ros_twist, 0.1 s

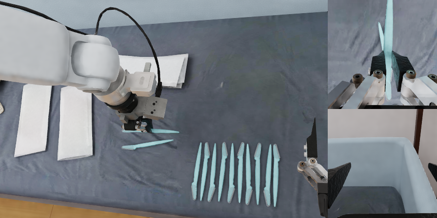R 373 -273 373, 100 3 3, 3 -100 -3, 97. L 461 137 98, -1 -2 -100, -100 0 1, 10. Camera 149 -199 858, 41 34 -84, 16 -94 -30

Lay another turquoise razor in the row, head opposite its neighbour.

right_twist: {linear: {x: 0.000, y: 0.000, z: 0.000}, angular: {x: 0.00, y: 0.00, z: 0.00}}
right_gripper: {position: 0.097}
left_twist: {linear: {x: -0.032, y: -0.058, z: 0.024}, angular: {x: -0.04, y: 0.03, z: -1.05}}
left_gripper: {position: 0.000}
